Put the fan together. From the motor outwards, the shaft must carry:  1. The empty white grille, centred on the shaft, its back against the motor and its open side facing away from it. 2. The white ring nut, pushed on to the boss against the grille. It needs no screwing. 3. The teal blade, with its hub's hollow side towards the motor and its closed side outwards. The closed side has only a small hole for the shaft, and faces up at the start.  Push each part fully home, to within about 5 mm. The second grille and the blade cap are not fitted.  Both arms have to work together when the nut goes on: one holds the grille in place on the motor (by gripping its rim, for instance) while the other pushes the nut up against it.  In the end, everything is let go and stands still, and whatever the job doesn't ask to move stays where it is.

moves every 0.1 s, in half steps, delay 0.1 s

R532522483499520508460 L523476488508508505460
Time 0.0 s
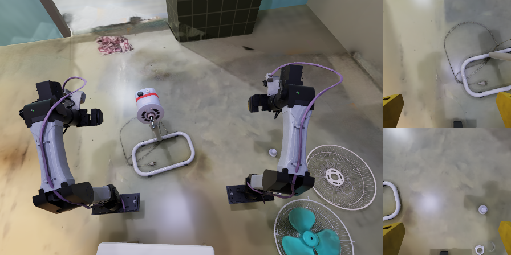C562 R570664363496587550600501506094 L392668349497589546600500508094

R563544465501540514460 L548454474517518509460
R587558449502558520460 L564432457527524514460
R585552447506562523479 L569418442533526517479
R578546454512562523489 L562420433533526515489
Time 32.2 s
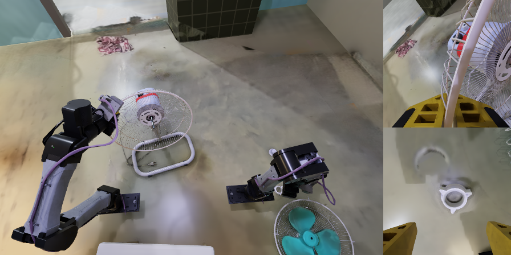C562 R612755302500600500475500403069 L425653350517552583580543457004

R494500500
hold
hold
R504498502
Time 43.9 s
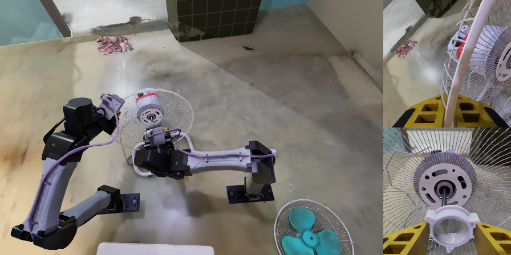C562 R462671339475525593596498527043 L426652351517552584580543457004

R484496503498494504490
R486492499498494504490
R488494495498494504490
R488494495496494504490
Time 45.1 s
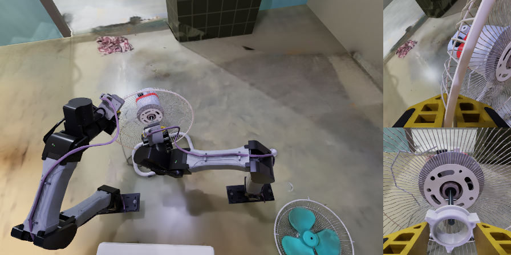C562 R459671340471526592595499530043 L426652351517552584580543457004

R502494500
R502496500
R502496500
R502496500
R502496500
R502496500
R502496500
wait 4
R497502516
R493504534
R488508543
R483514541
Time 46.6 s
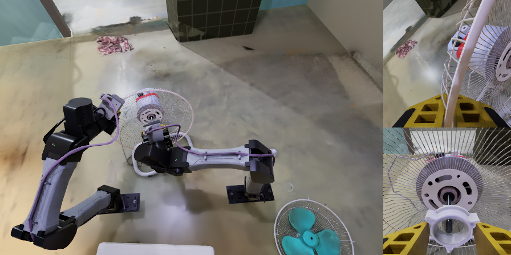C562 R460670343472526593596500529043 L426652351517552584580543457004

R479516530
R482516529
R482514525
R482514523
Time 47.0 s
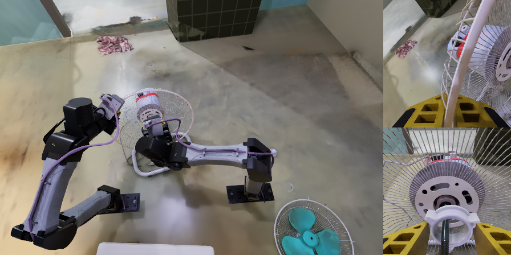C562 R459671348472526592596499529043 L426652351517552584580543457004

R482514523
R482514523
R482514521
R485514517
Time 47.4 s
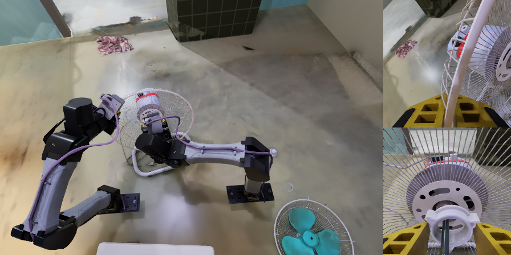C562 R458672351472526592596499529043 L426652351517552584580543457004

R485512511
R487512507
R488512505
R488512505
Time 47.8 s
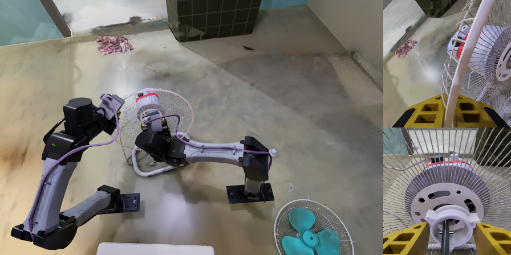C562 R457672352472526592596499529043 L426652351517552584580543457004

R488512505
R490512503
R494510500
R496508498
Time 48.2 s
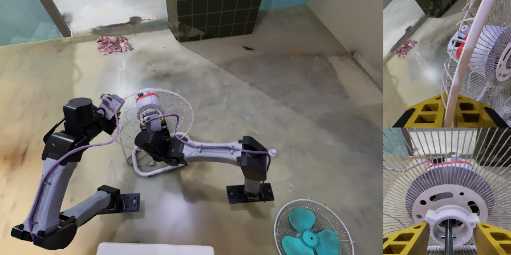C562 R456672353472525592596500529043 L426652351517552584580543457004

R498506498
R500506498
R500506498
R500504498
R500504500
R500504500
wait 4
R502502502
R500502504
R499502508
R499502510500502500490
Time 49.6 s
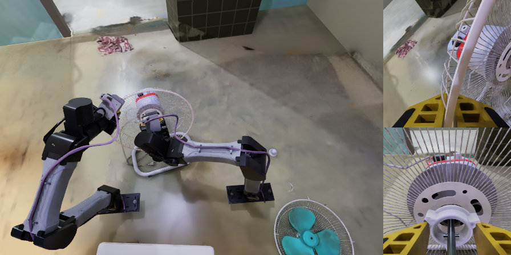C562 R455673353471526592595500530043 L426652351517552584580543457004

R499500512
R497496512
R497494508
R498492506
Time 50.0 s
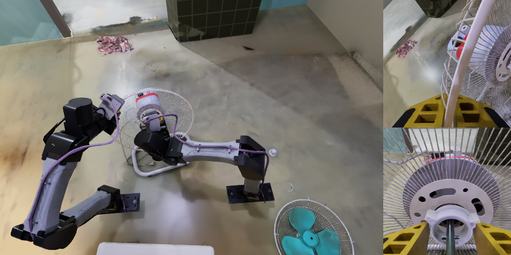C562 R455675354472527592596498529043 L426652351517552584580543457004

R500494504
R500496504
R500498504
R500500504
hold
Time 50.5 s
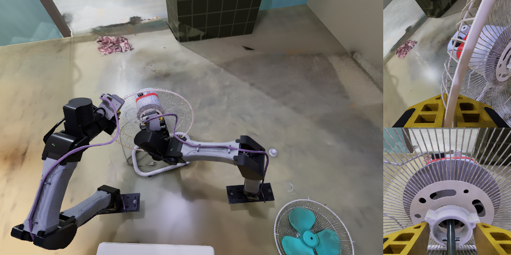C562 R455674354472527592596499530043 L426652351517552584580543457004

hold
R500502504
R500502504
hold
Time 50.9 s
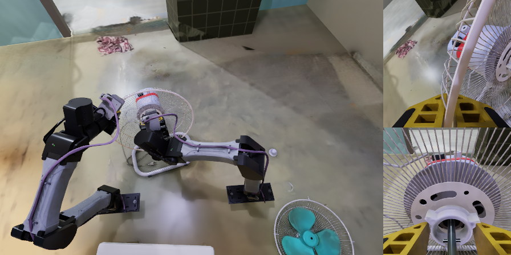C562 R455674354472526592596499529043 L426652351517552584580543457004

hold
hold
hold
hold
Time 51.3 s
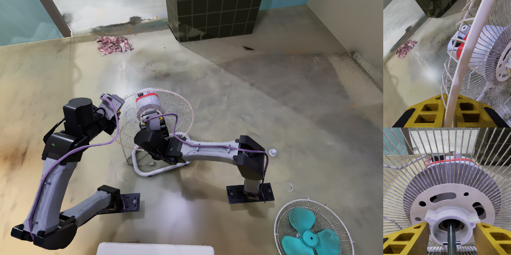C562 R455674355472526592596500529043 L426652351517552584580543457004

R502504500
R502504500502502498490
R504504500506502500490
R504502500510502501490
R504500502512502503490
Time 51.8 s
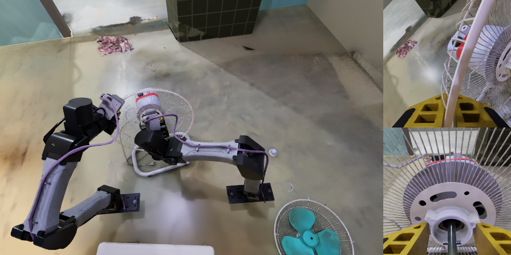C562 R455674355472524593596500529043 L426652351517552584580543457004

R504500500514500501490
R504500500514500501490
R504498502514500499490
R504498504512502499490
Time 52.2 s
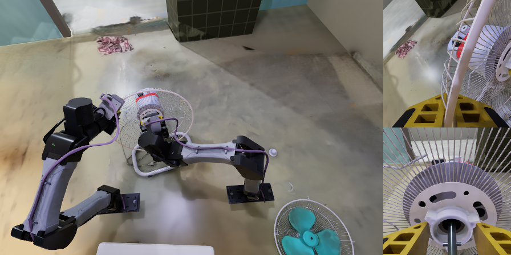C562 R455675355471517594596501529043 L426652351517552584580543457004

R501498506512502499490
R501498508512502501490
R501498508510502501490
R501498506506502500490
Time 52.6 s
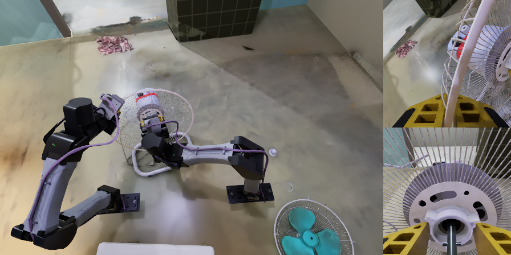C562 R455675355470512595595500530043 L426652351517552584580543457004

R501498506
R501498506
R501498506
R502498504
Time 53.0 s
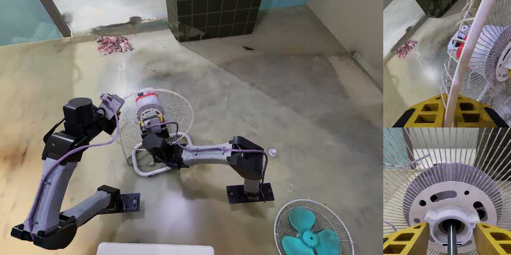C562 R454675356471510595595499530043 L426652351517552584580543457004

R502498504
R502498504
R502498504
R502498504
R502498504
R502498504
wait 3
L502500498500502500531
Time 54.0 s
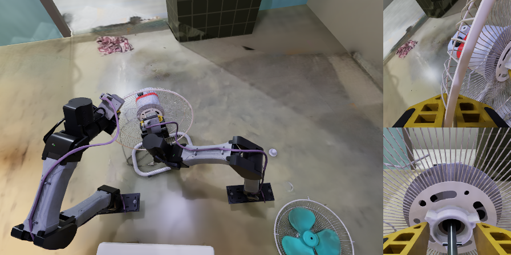C562 R454675356471510595596499530043 L426652351517552584580543457004

L502500498500502500531
R500500502 L498504498498500502520
L494516496494498505500
L494522496491498507500
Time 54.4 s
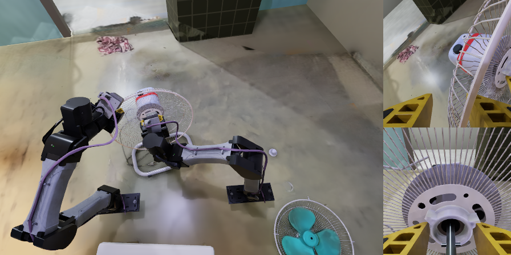C562 R454675356471510595596500530043 L427649352519548586580542458034

L492522495491498507500
R500500500500502498518 L490512481491498507500
R500500500500502500518 L487502467492498505500
R500500500500502500514 L484486451494498505500
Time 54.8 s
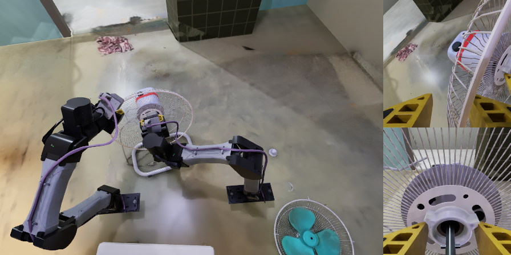C562 R455675357471510595596499529052 L427650351519550584580542457034

R495498494 L483472440
R500494474 L482466428
R506490456 L478468422
R516484425 L477472418494498503500
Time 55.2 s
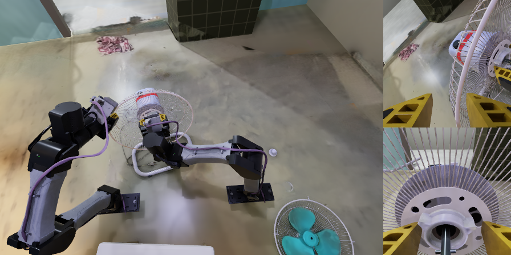C562 R455675357473510596596499527060 L425643342519549585580543457034

R526476400 L477476418492498503500
R537468389491496509528 L481494442490496503500
R547464398483496517528 L485508467490496503500
R580470436467502529514 L491526491488494505500
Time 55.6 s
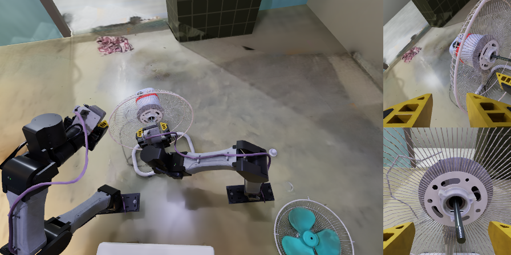C562 R457673343471511595595499530080 L423635330521546586580543458034

R605478469457504539500 L494526500490496505500
R641488500448512544500 L496520502492496505500
R661500517444514546500 L496516504494496503500
R678528529445522540500 L498514504494498503500
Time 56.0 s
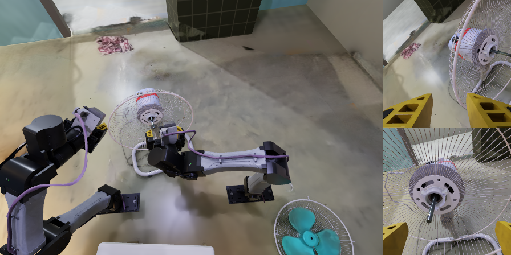C562 R472667340471523593594523524087 L422636329519549585580543458034

R680554529445524532500 L500512504
R673570522448526524500 L502508504
R669574518448528522500 L502506504
R668576508452532520500 L500500502
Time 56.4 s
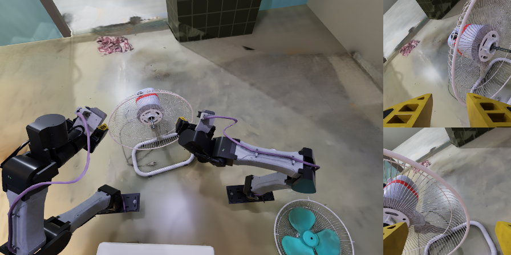C562 R501668349481539590589545499087 L421638329518551584580543457034

R669576500454534520500
R666580488456538520500
R662580479456542518500
R655580467458544519500
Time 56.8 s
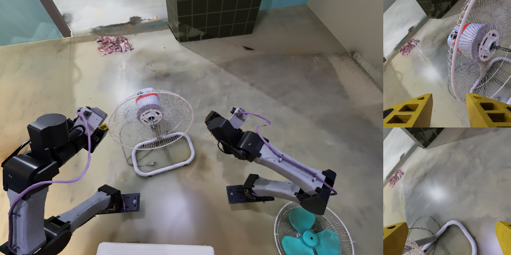C562 R531676353498554584578553468087 L422638329518552584580543457034

R648580458458546517500
R637578445460548517500
R628574438462548517500
R614568431466548519500
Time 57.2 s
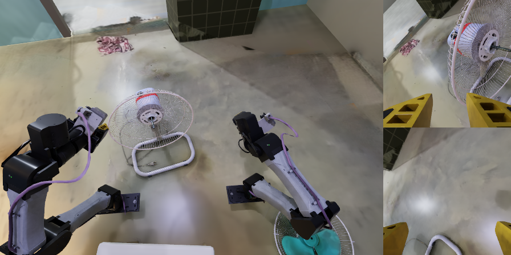C562 R559684349519566572556553436087 L422638329518552584580543457034

R606564427468548519500
R593560423468546519500
R583556421470544520500
R575552418474542520500
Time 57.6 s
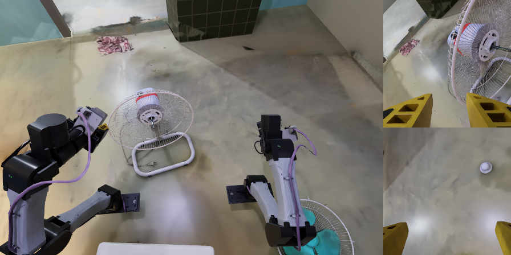C562 R582690339537577552523547415087 L422638329518552584580543457034

R569550417476542522500
R563548415478542524500
R559546417478542526500
R557544414482542527500
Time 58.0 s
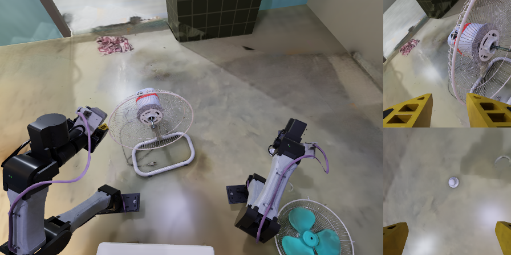C562 R599695325544585529486538409087 L421638329518552584580543457034

R557540412486542527500
R558536405492542525500
R558532401494542526500
R559534395500542522500
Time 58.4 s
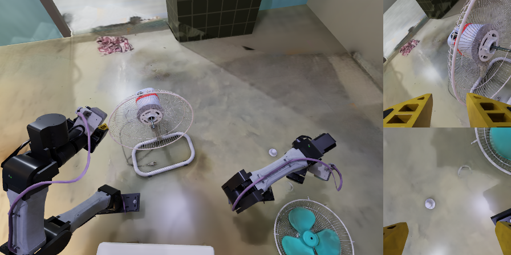C562 R611703307536593505449524418087 L422638329518552584579543457034

R561536391502540520500
R556546380504540518500
R553550376507538515500
R547560375509538513500
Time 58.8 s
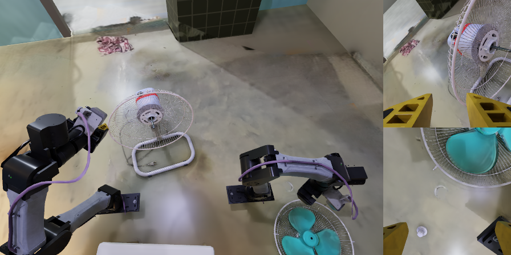C562 R620712284519598493421511440087 L422638329518552584579543457034

R540570377511536513500
R536580387511534511500
R533584394511532509500
R529580414510528505500
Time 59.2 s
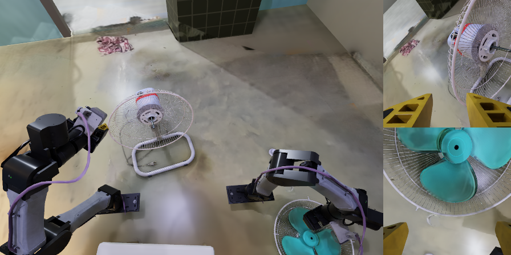C562 R625725261505600494407503464087 L422638329518552584579543457034

R528576430510526505500
R528570450510522503500
R528568458510522503500
R518542481508516501500
